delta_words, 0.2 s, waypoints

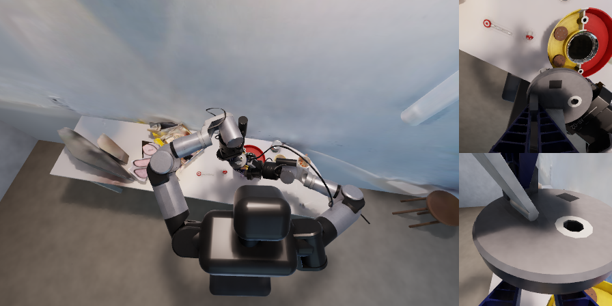R 22 997 362, -93 29 25, 26 -1 97, 35. L -3 901 356, 0 100 0, 94 0 34, 10. Camera 1270, -1 92 40, 100 1 0

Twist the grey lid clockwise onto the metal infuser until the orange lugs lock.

R tipaway 0 close 35 L down 1 away 6 cw 10 close 10
